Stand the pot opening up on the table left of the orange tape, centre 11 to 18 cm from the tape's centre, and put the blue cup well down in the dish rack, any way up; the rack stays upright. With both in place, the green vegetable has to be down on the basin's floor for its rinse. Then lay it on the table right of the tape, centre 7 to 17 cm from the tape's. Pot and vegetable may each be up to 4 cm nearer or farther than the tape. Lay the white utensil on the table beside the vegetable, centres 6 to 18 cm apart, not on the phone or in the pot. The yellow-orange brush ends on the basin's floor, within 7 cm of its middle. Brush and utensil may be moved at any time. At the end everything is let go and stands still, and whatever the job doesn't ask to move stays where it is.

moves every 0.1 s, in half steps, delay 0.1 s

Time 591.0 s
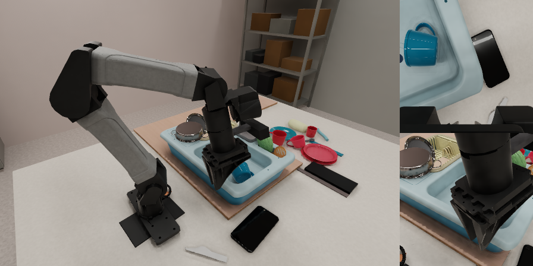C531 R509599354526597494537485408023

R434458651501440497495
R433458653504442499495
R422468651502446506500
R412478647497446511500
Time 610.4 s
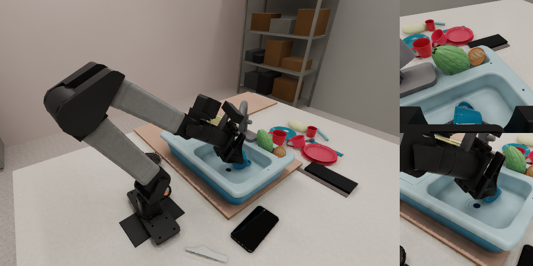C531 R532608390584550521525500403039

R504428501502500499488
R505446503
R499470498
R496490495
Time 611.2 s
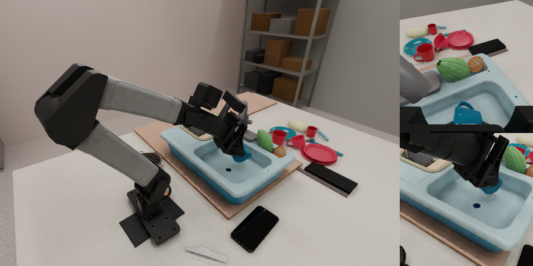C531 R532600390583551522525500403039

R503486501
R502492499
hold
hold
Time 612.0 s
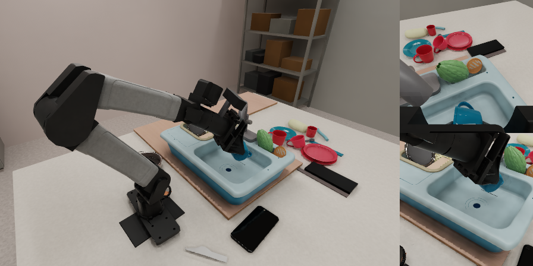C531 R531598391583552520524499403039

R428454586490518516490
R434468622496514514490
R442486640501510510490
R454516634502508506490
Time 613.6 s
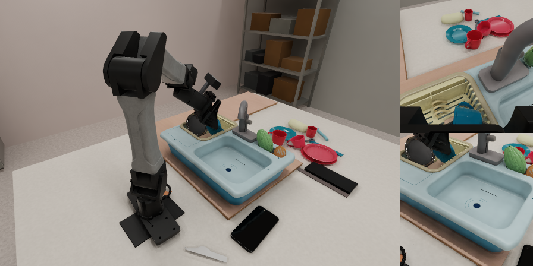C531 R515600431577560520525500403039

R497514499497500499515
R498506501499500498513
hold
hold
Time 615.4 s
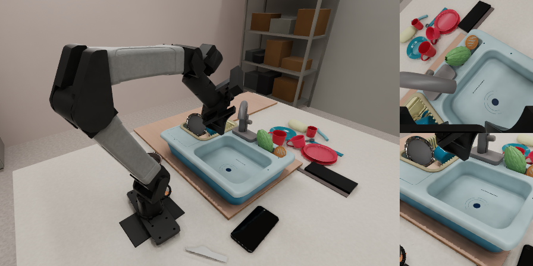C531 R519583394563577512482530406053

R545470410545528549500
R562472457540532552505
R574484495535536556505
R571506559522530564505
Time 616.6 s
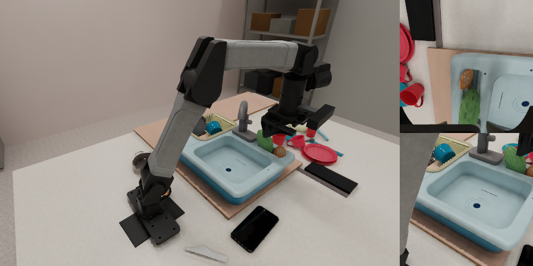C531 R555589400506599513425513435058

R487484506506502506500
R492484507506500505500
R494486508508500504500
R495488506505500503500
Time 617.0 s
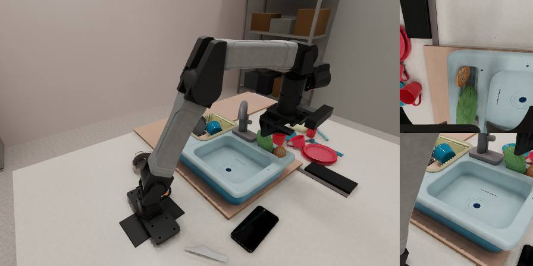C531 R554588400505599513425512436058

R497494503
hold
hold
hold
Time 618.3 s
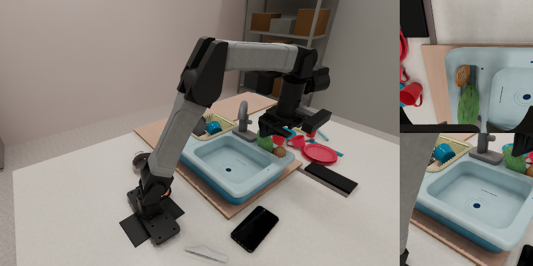C531 R554593401502599515420511441058

R507536510501506489500
R503522510501502491500
R504506505501500489500
R503496501501500491500
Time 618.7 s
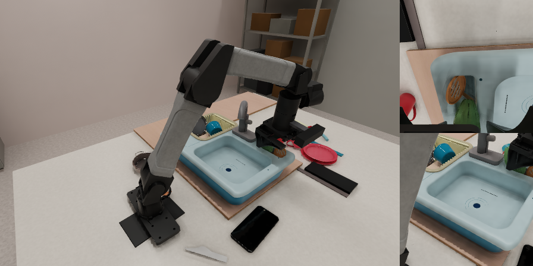C531 R554601402501599514418509444058

R500492500499500492500
R500488500499500492500
R497488499500500494489
R497488499500500494489
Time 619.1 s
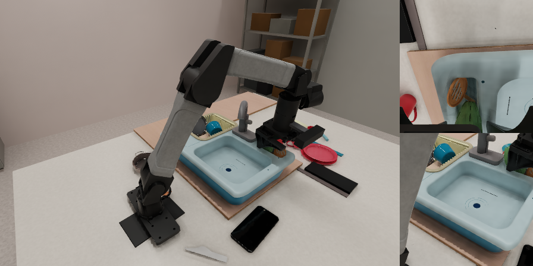C531 R554602403502599515418510444056

R497488499500500494467
R499492498498500494479
R491472492498500501482
R480452483496498508487
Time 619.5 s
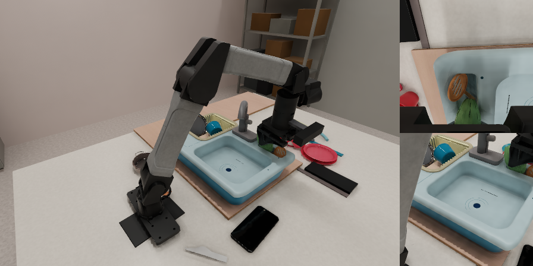C531 R554600403505599515418513444033

R489436485497500505488
R498428488500500500488
R499450490
R493474490
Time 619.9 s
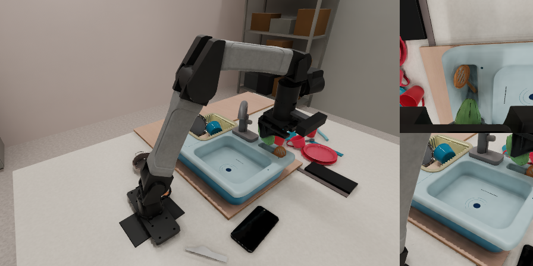C531 R554591403507599515418514444033

R490490488
R493494490
R497494490
R498492492
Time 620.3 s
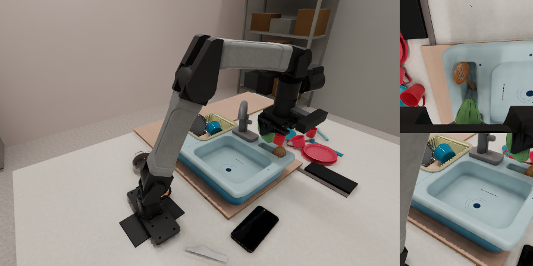C531 R553591402505599515418513444033

R500492494
R503494495
R503500495
R501504497
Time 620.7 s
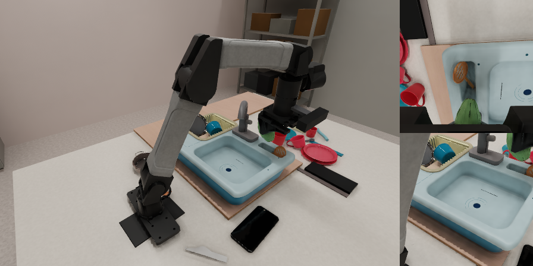C531 R553589401505599515418513444033

R500504500
R501504502
R501504502
R501504502
R501504502
R501504502
R501504502
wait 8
R500502473492490482490
R499502444485480465490
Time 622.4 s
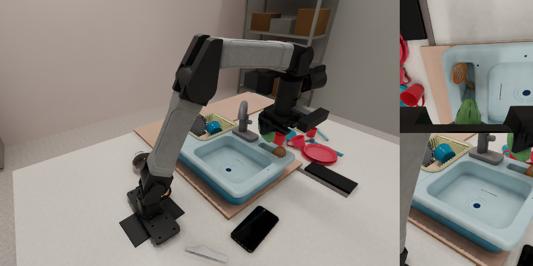C531 R553590401505599514419513443033

R474496393474474445490
R462472355466474427490
R448476355453484418490
R444492375444496417490
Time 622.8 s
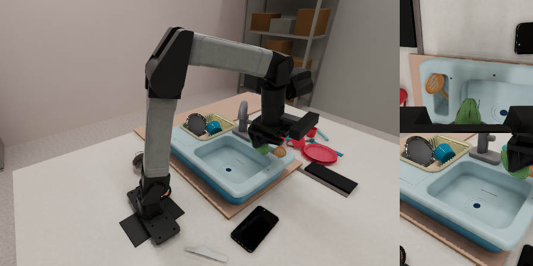C531 R543593386522597505428520434033

R446532448438498423490
R446562509437498432490
R477574534453494450490
R507574523470496463490
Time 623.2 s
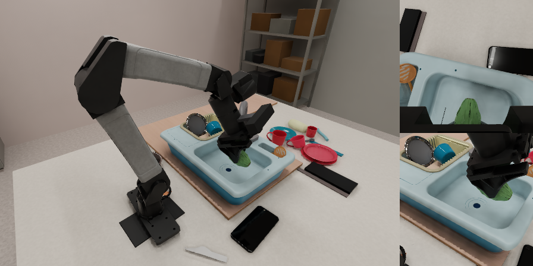C531 R527601380551585484444518419033

R534554489484508476490
R536544480491508486490
R529520485497506490490
R520506490499504490490
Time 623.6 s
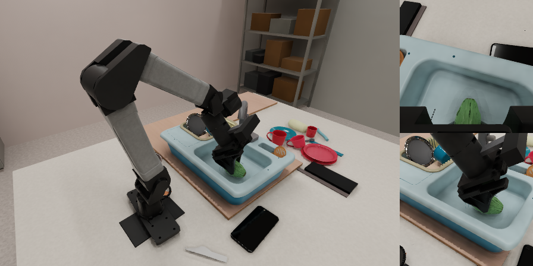C531 R528612380557579475446513417033

R510502491498502494490
R503504491
R501504489
R501504489
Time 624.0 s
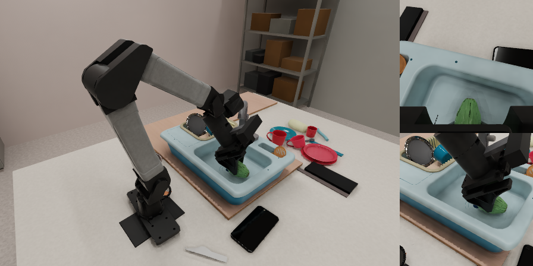C531 R530612381558578476446515418033

R499504490497502499522
R497502490497500499522
R495502491498500501518
R499494498
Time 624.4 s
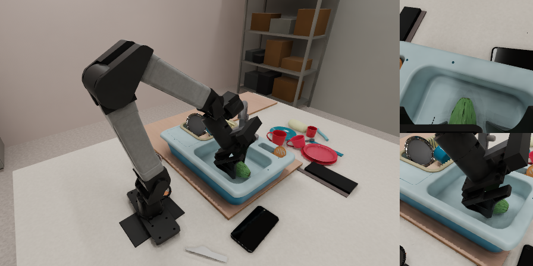C531 R529613379558577474445514417056

R503490503
R503490503
R503492503
R503494503
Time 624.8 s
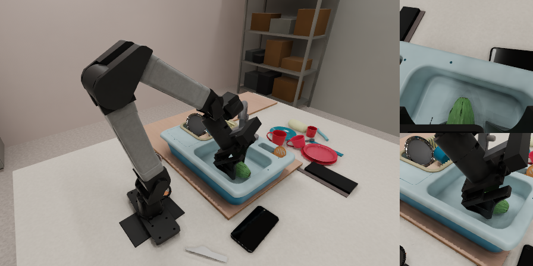C531 R529613379559577474445514417055

R503496503
R503496503
R503496503
R503496503
R501496504
R501496504
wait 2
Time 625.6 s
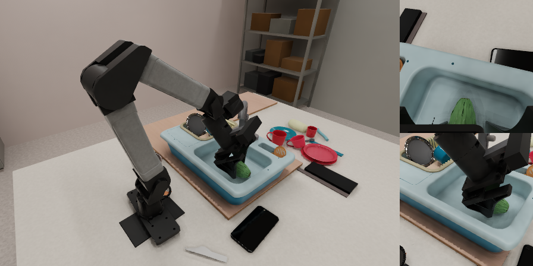C531 R530613379559577475445515418055

hold
hold
R470482499496498508500
R441464500495498516500
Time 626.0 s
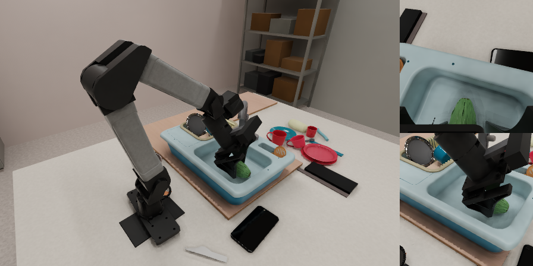C531 R530612379559577474445514417055

R459430484508502527492
R484410463524510535492
R541410456532528542490
R574420470535534545493
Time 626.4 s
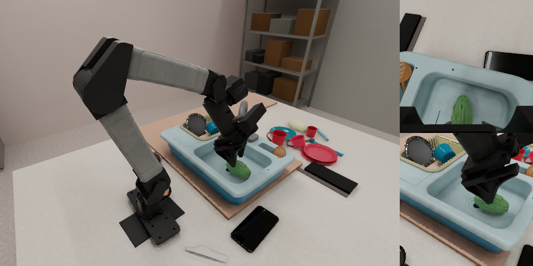C531 R531596374550583476437516424043

R594458531525528547492
R596490577514524546500
R577510604507516542495
R565514605505514536500
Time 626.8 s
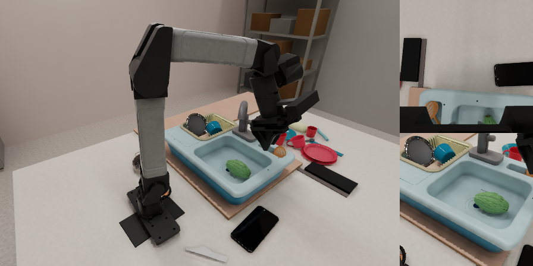C531 R554588382533592478425511435033

R546510580506510525500
R538508559505508515500
R510512531504506513500
R495518516502504512500
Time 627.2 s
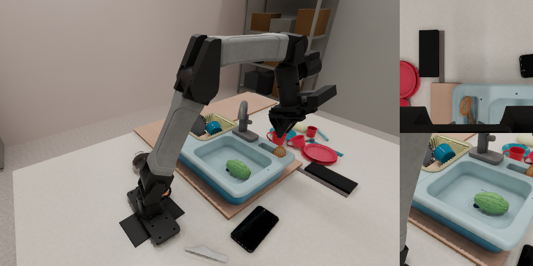C531 R564586392528594479422509437033

R484522509502502512500
R487522511501502510500
R491520511503502510500
R493520513502502508500
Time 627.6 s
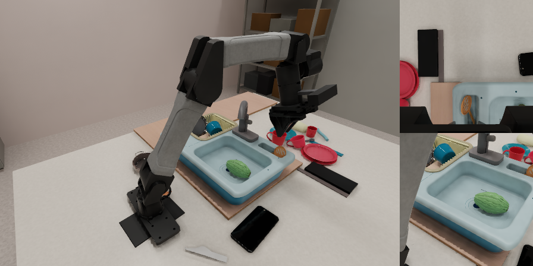C531 R563587392525594478421507438033

R495518510502500508500
R499512509
R499504504
hold
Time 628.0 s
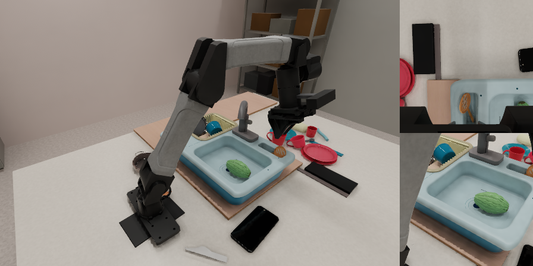C531 R562589393522595479421505439033

hold
hold
hold
hold
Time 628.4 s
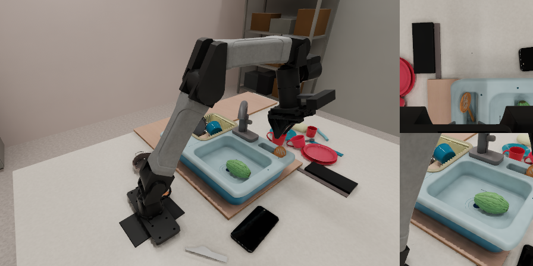C531 R562589394522595480421505439033

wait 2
R515520501503498495500
R529538506503496491500
R532560500502496493500
R528568495503496495500
R520558490501498497500
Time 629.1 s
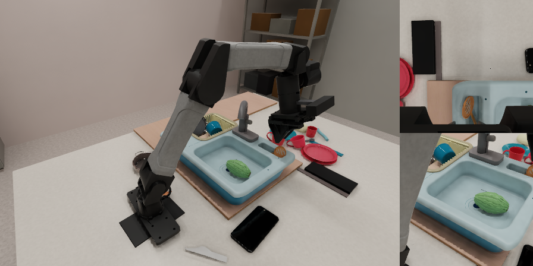C531 R564595394523595480422506438033

R514552483500500500500
R512532484
R509522489
R508514491
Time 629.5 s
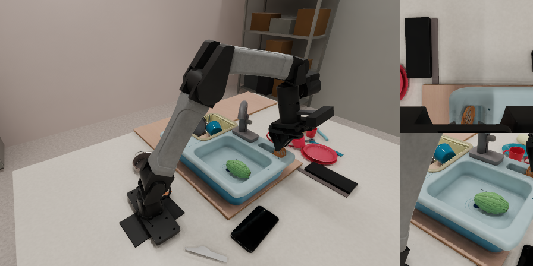C531 R565601393523595480422506438033

R504514492
R495512485498500501487
R487514479498500501487
R488508481498500501477
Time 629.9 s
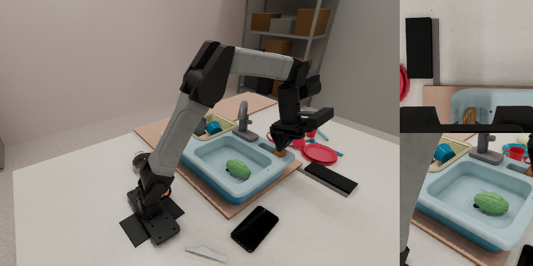C531 R565602393523595480422506438019

R493496483499500498484
R496496487500500500490
R496498487500500500492
R496498487500502500493
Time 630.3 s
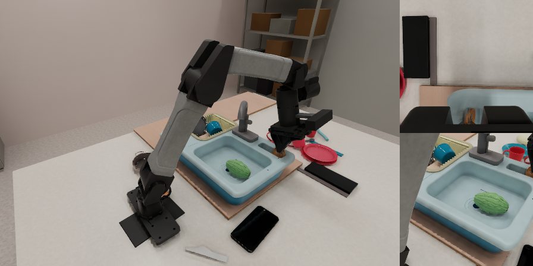C531 R564603393523595481423506437008

R496498487500502500493
R489476485499502503493
R482452483
R485426486499502503494
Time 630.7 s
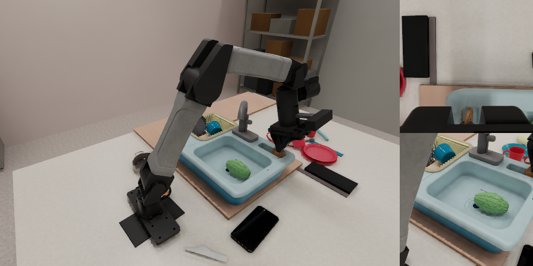C531 R563602392522596481423505437004

R493400492503500497500
R507396502505500488500
R508412506507500487500
R499444504504498492498
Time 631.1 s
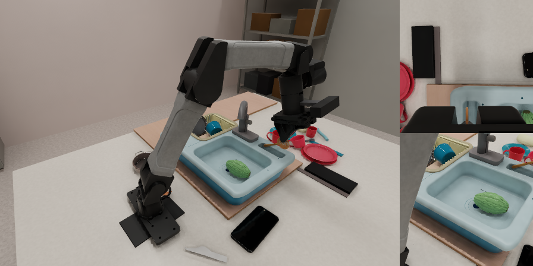C531 R564591391524595482422508438002

R495464504
R494476502
R495476504
R497476505
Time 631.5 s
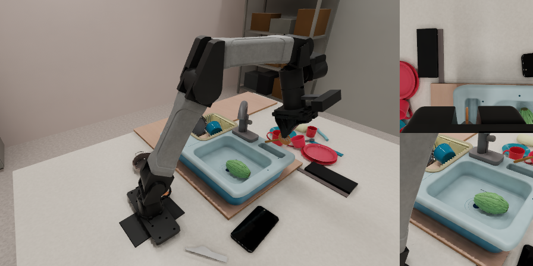C531 R564588391525595482422509438002

R499476504
R499476504
R499480504
R499488504
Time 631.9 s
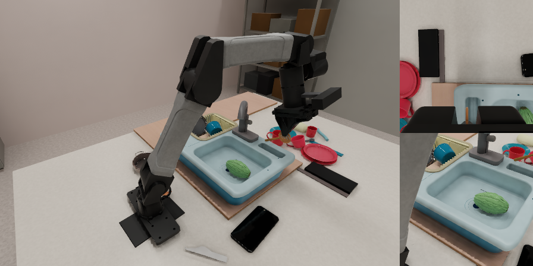C531 R564586391526595483422510438002

R499496504
R499502504
R499504503
R501504502
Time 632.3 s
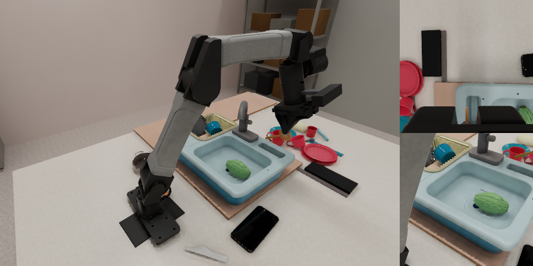C531 R564584391527595483422511438002

R500504500
R500504500
R500504500
R500504500
R500504500
R500504500
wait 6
R489492493515484501498
R478482484532466502498
R446486462549460510498
R428486445558462511498
R416524478546478519498
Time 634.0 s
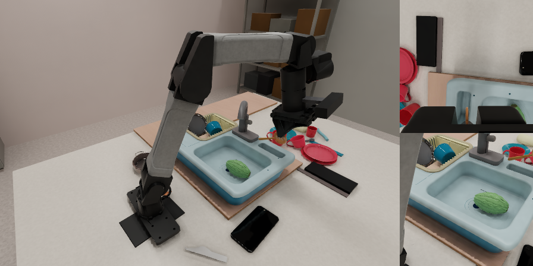C531 R558585385521598499428515432002

R414564521533490525498
R432590551520494523498
R449594552516496518498
R481578533510500505498
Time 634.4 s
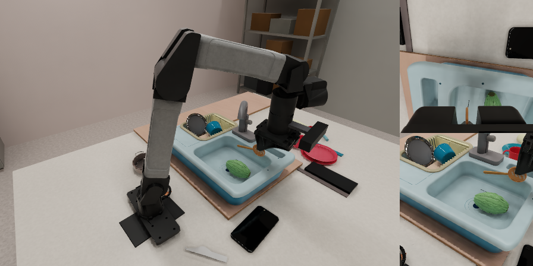C531 R542596384504599514430513430002

R504568520507502496498
R510556512505502494498
R504552507503502497498
R504534507
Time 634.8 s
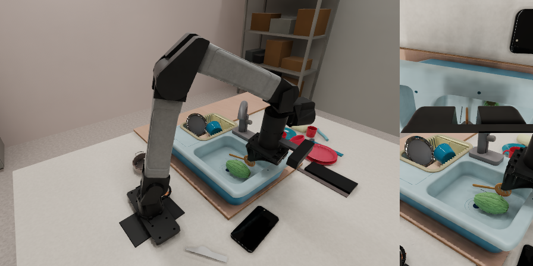C531 R539606385501599516430512430002

R504522507
R507512508
R506510506
R502510506
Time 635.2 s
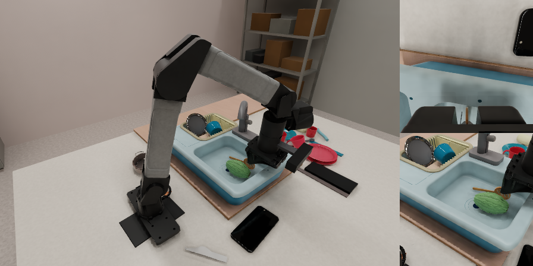C531 R539609386502599517430514430002

R500510506
R499510504499502504524
R499508504499502504524
R499506503499502503521
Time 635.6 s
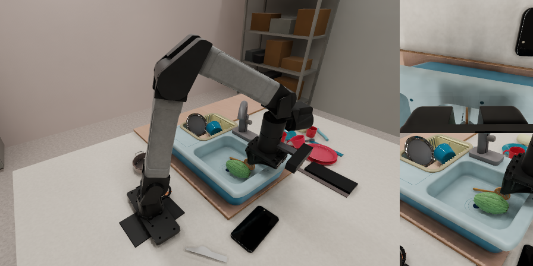C531 R539610386502599517429513430015

hold
hold
hold
hold
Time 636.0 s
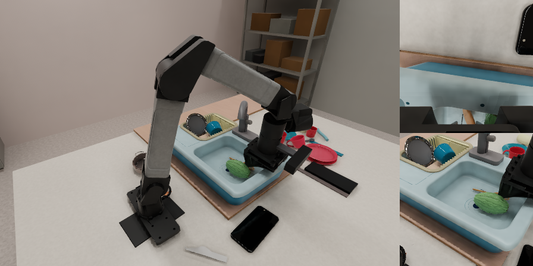C531 R539610387501599517429512431027

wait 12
R486470488494500506500
R471442480488500510500
R452424461476494510525
R439418448464488505525
R439446452470480503521
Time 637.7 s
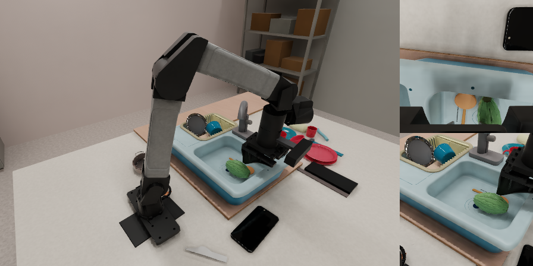C531 R536603384499599511429507430046

R444476463480474502500
R465496475489480504500
R478506482493486504500
R486506488495492506500
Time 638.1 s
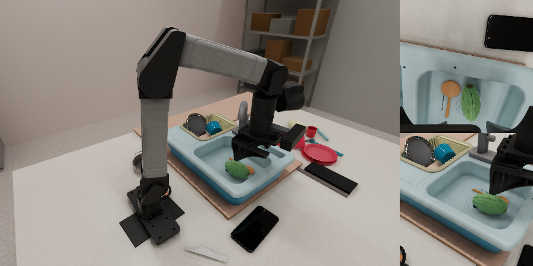C531 R530598380501600502436502424058

R489504491495494506500
R489504493497496505500
R489504493497496505500
R490504495497496505500
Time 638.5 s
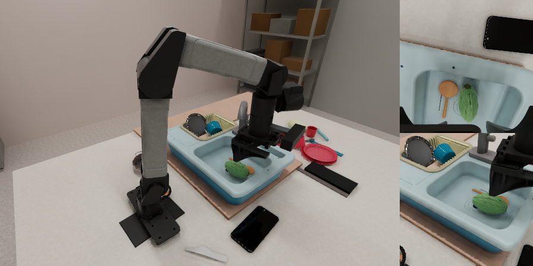C531 R530598380500600501437501422058

R492504496
R495504497
hold
hold
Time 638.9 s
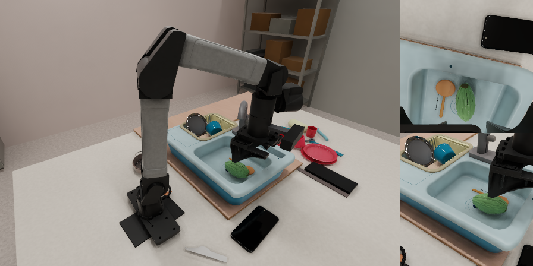C531 R529598379499600500438500421058

hold
hold
R511524507501506496500
R521546512504510492500
R521564512502510493500
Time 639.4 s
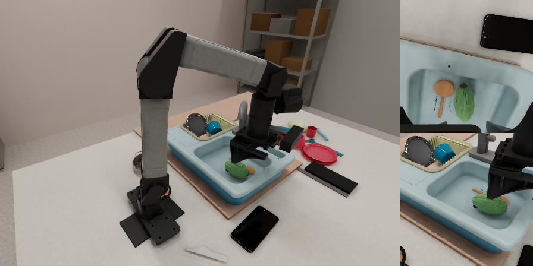C531 R528600379498600500438499421058

R523568512503508491500
R518560509502506493500
R510550505501504497500
R514530506
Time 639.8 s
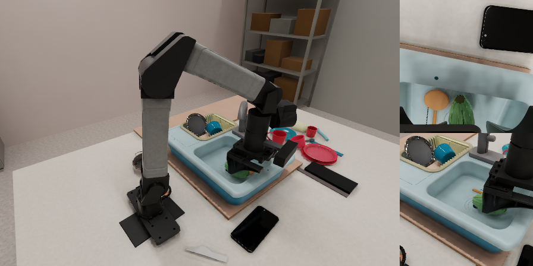C531 R526610379496600499437497423058

R517514507503504495500
R517506507502504493500
R514504506503504495500
R513502507501504496489
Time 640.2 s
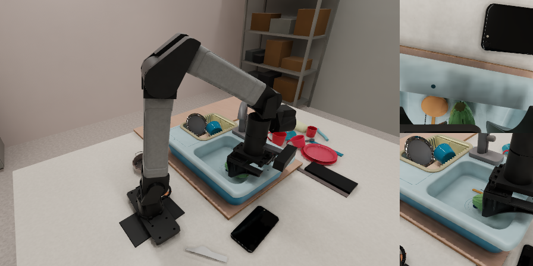C531 R527612379497600500437498423058

R512502505501504496489
R510500505501502497471
R508500504501502497479
R496472499499500503484
